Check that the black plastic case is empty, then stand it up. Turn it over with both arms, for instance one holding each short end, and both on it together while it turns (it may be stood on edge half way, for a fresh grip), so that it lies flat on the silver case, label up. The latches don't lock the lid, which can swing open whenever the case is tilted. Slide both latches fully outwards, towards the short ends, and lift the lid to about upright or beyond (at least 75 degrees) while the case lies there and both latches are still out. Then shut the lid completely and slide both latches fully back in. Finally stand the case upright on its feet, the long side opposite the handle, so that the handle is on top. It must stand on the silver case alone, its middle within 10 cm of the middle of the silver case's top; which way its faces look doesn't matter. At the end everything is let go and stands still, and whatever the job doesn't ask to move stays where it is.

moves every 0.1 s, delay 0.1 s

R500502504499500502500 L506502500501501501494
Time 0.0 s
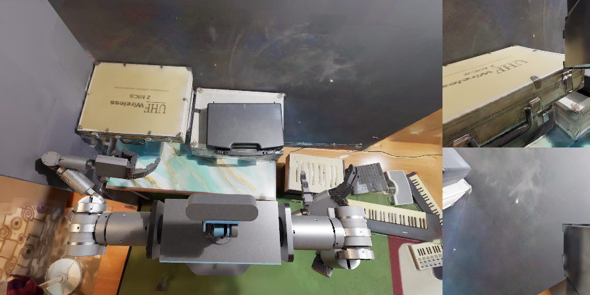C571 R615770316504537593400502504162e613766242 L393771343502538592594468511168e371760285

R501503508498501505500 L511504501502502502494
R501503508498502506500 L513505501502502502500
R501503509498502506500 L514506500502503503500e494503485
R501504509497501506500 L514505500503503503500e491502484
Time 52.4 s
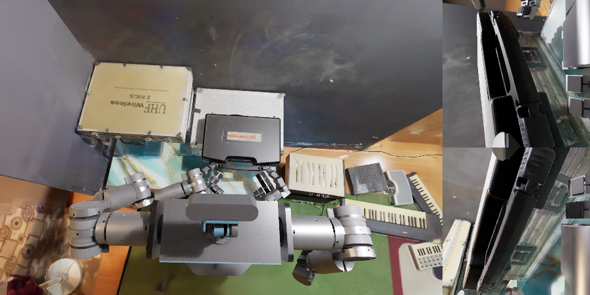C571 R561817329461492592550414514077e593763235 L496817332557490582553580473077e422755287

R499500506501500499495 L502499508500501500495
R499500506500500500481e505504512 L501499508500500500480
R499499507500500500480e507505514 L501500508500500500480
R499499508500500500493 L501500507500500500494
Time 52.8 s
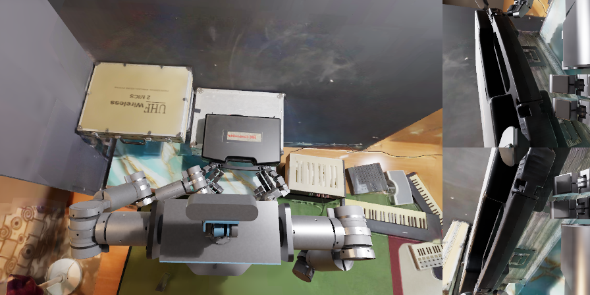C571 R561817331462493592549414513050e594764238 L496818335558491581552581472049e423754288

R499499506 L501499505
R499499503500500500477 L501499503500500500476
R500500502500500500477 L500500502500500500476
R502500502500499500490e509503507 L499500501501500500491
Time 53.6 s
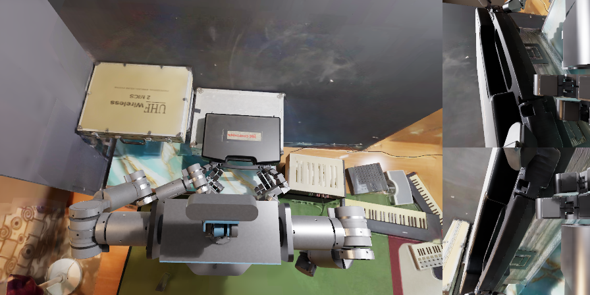C571 R562817334460493591549414514026e597766242 L497817338557490581553580473026e423753289

R504500501500499500500 L498500501
R502500501
R502500501 L499500500500499500500
R502500501 L498500500
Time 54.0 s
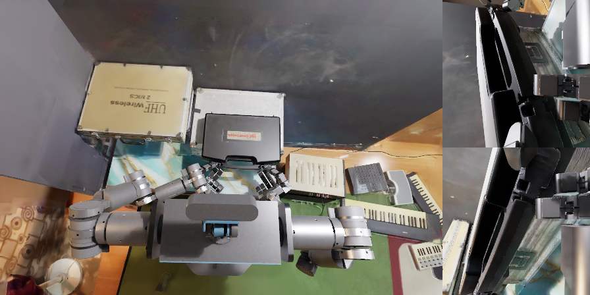C571 R563817334459493591548414515027e599766243 L496817338557490582553580473026e423754289

R503500501e507501504
R503500501e507501504 L499500500
R503500501 L498500500
R502500501500499500500 L498500500500499500500e500503495
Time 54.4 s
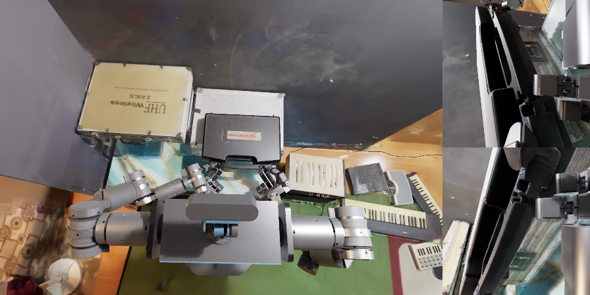C571 R564817335459493591548414515027e600766244 L496817338557490582553580473026e422754289

R502500501 Le501503495
R503500501 L499500500
R503500501 L498500500
R502500501
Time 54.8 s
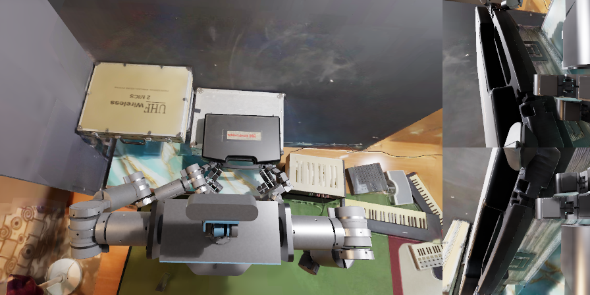C571 R565817335458493590548414515027e601766244 L495817338556490582553580473026e422755288

R502500501 L499500501500499500500
R502500501 L499500501
hold
hold
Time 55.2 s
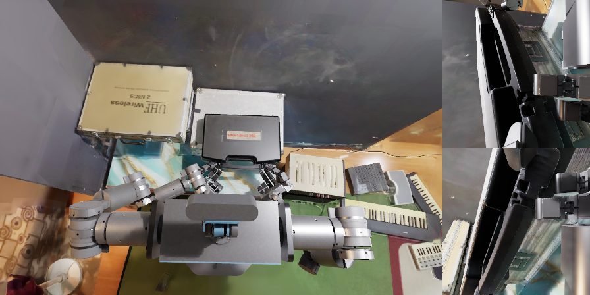C571 R565817335458492590549414516027e602766244 L495817338556490582553580473026e422755288

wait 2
R501500498500500500511 L498500499500499500511
R501500497500499500511 L498500497500499500511
R502501494500500499523 L499501493500500500522
R502501490500500500518 L499501490500500500517
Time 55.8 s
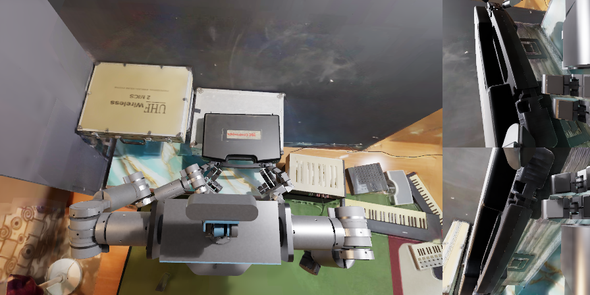C571 R566817335458493591548414515044e603766243 L494817337555490583554580474044e422755287

R502500487500500500532 L498500488500500500531
R502501487500500500525 L497501487500500500525
R501501490500500500507 L498501490500500500508
R505499496500500500505 L494498497500499500509
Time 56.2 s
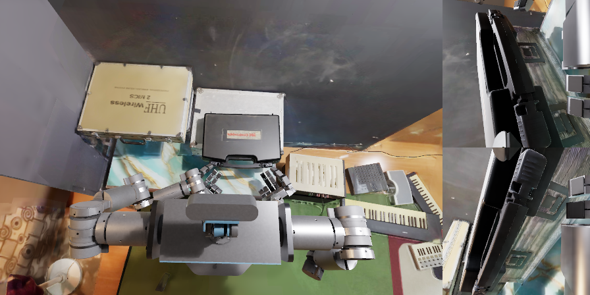C571 R567817330459493591548414515082e605766239 L493817332555490583554580474082e420757286

R509498500500499501506 L489495502500497499509
R510498501 L487494503500497499500
R510498501499499501500 L488494503500497499500
R510498501499499502500 L488495503500496499500
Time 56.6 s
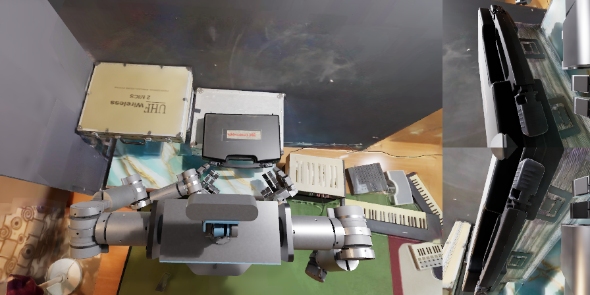C571 R570816330458492590549414515088e607765238 L489815332552490585555580476092e417758286

R511498501 L487495503500497499500
R510498500500499501500 L487494503500497500500
R509498500 L487495503500496500500
R511497501500499502505 L488495503500496499509
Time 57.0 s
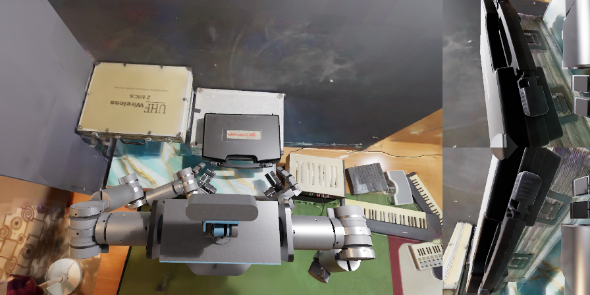C571 R574815330457492590551415517088e611765237 L484813333547489587557579479092e413758287

R512496502500498502505 L487495503500496499509
R514496502500499502500 L487495503501497498500
R513496502500499502500 L487495503501497498500
R513496502 L486496503500496499500
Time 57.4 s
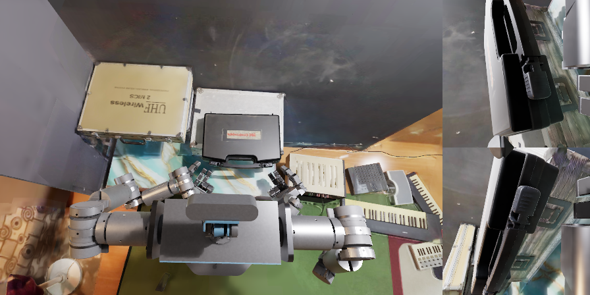C571 R579814330455490589553417518094e616764235 L478811335542488590560578482101e409759287

R512496502500499501500 L487495503500496499500
R507498501 L492497501
R508497502500499501506 L492498501501498499510
R511495504500498502506 L489496502501496498510
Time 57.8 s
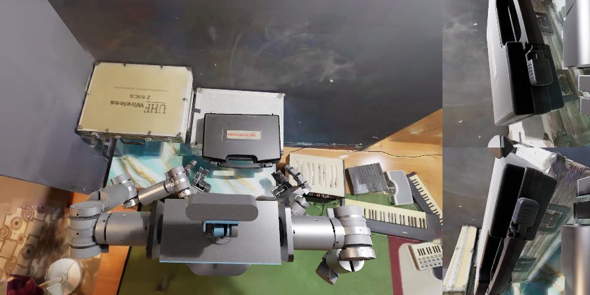C571 R583812331453490588554418519096e620763235 L474809336538487592562577485105e406760287

R513494505500499502500 L488495503501496498500
R513495505500499502500 L488495503501496499500
R513495505501498502500 L488496502501496499500
R510495504 L491496502501497498500e494503494
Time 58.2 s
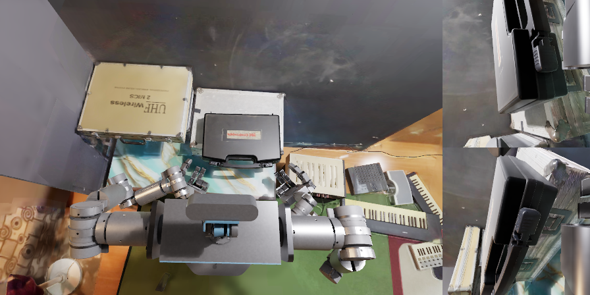C571 R588810333452488587556420520100e625762235 L469807337532485593565576490112e403760287

R509495504500499501505 L491496502501497498509
R510494505500499502505 L490495503501496498509
R512493506501499502500 L489494504501496498500
R511493506501498502500 L489494504501496498500
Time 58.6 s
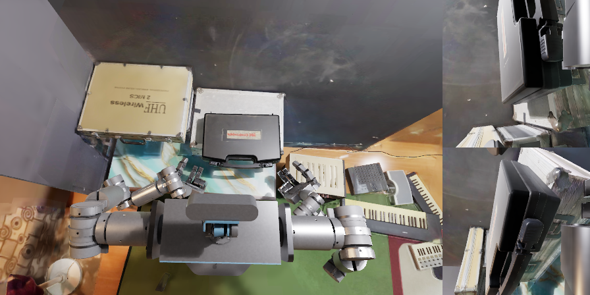C571 R593808334450486586558421521106e629760235 L465805338527482595567574495122e400761286

R512493506501499502500 L490494504501496498500
R508495504 L493496503
R513489509501498503506 L490488509503495497510
R519482516502496506506 L486479517505491494510
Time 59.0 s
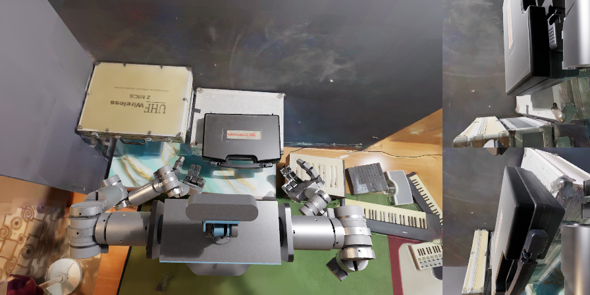C571 R597805337449484584560423522108e634759236 L461802340521480596570571499125e398761286

R520477521504496506508e517494510 L488474521505489493513
R516477522504496507505e513496511 L492472522505489493509
R510477522504496508507 L494469523505490493513
R507476521504496508506 L495468523505490493510
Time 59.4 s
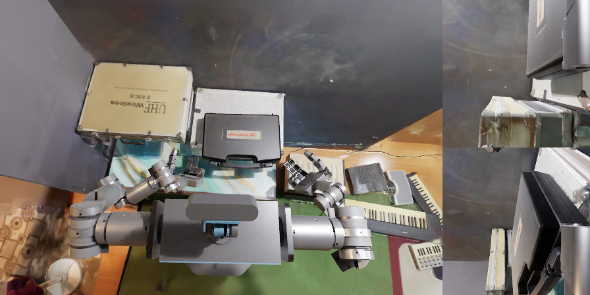C571 R603796345445474579567429522120e641756240 L457792348503473596576564515145e397760288

R502475521504496510508 L498467523506490492513
R499474522504496511506 L499465524506489492509
R500485513502498505500 L500480514503494496500
R502496504 L500494504
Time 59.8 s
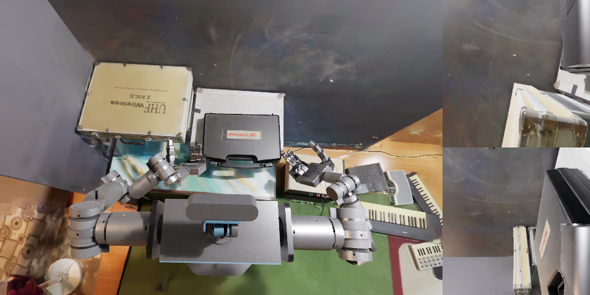C571 R603786353445462574575438523131e645755247 L457778358486466593579553531162e402758292

hold
hold
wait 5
R494500501 L503500501
R488500502 L506500502
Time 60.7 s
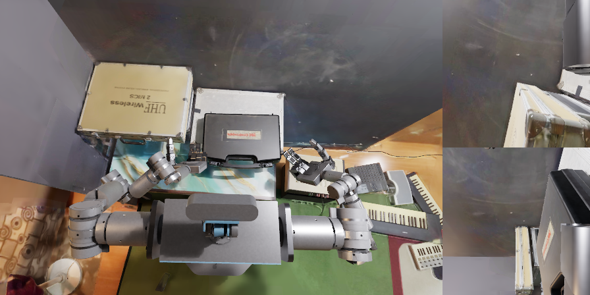C571 R604785354445461574575437523131e645755248 L457777358485466593579553532162e403757293

R486500501 L508499502
R485499502501500501500 L508499501
R488499502 L506499501
R491500500 L506500501
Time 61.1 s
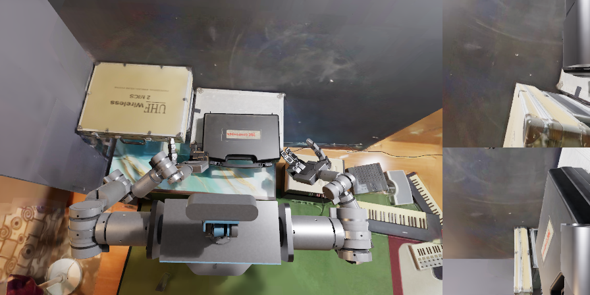C571 R600786355446462575575437521131e643757249 L458778359484466593578553533162e405757293

R491500499 L507500500
R494492500 L505491500
R497484500 L503483501501501500500
R497466504503499500500 L502466505503501500500
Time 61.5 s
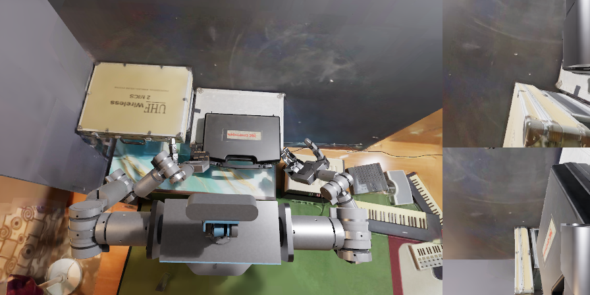C571 R597784355447462576575438521131e642757251 L459776359484467593577554533162e408756294

R498453507504499500500 L501453508503501500500
R498450513504499500500 L501450514503501499500
R498450517504499500500 L501450517503501499500
R498453522504499500500e497494542 L500453522503500500500
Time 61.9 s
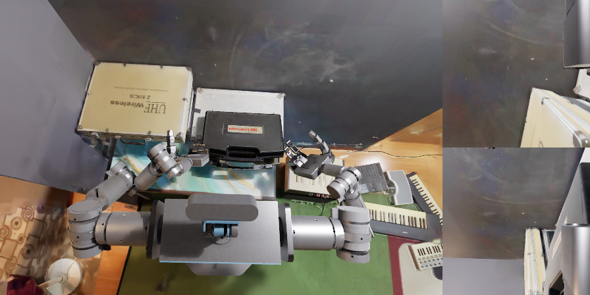C571 R597766359446459574575437519131e645755261 L460758363485463592578553534162e412749301

R498453526504499500500e494491546 L501454526503500500500
R498456530504500500500 L501459530503500499500
R498459533504500500500 L500461534503500500500
R498465537504499500500 L500466537503500500500
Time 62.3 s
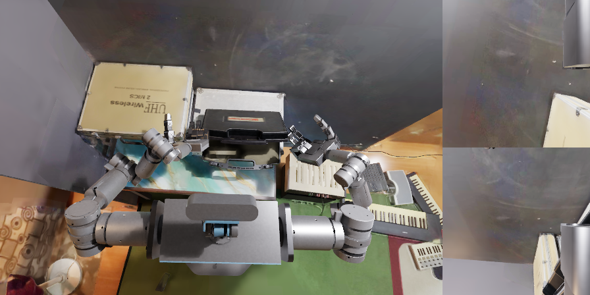C571 R597747371446456572575436516131e644750279 L460740375485460590578551536162e417738310

R499469540504500500500 L500471539503500500500
R499481529 L500482528
R498490517 L500490517
R499494512501499500500 L501494513501501500500
